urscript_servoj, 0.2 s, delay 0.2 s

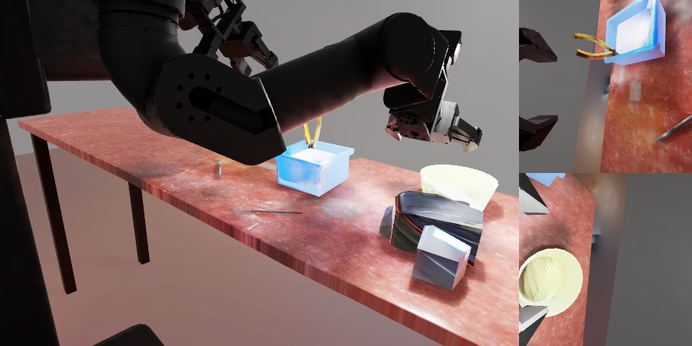R joints 8 -9 -16 -115 7 46 35, 465 -333 129, 79 20 -58, 24 -97 -1, 107. L joints -61 38 -96 -131 -80 17 -95, 371 44 224, 67 5 -74, -19 98 -11, 71. Camera -224 -650 337, 60 71 -37, 76 -65 0
servoj([0.1329, -0.1536, -0.2859, -2.0035, 0.1265, 0.8090, 0.6174]) # right
rq_move(0) # right
servoj([-1.0615, 0.6616, -1.6792, -2.2831, -1.3973, 0.2949, -1.6600]) # left
rq_move(85) # left

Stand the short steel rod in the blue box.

servoj([-1.0628, 0.8548, -1.6968, -2.4123, -1.4081, 0.2772, -1.5933]) # left
rq_move(83) # left
